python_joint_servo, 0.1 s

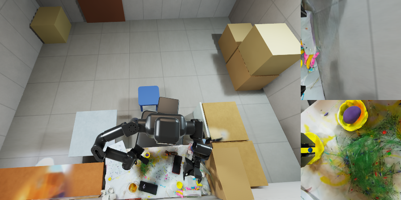R joints -55 -64 99 -134 -94 68 -42, 174 -228 35, 2 -2 -100, 88 -47 2, 7. L joints 25 12 14 -161 31 82 8, 363 231 209, 82 -11 -57, -14 -99 0, 105. Camera 279 -93 1494, -44 -2 -90, -5 100 0
right.servo_j([-0.967, -1.115, 1.731, -2.341, -1.636, 1.179, -0.728])
right.gripper.move(0.007)
left.servo_j([0.432, 0.210, 0.241, -2.808, 0.536, 1.430, 0.139])
left.gripper.move(0.105)

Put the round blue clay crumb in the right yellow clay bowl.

right.servo_j([-0.954, -1.117, 1.737, -2.335, -1.621, 1.168, -0.720])
right.gripper.move(0.022)
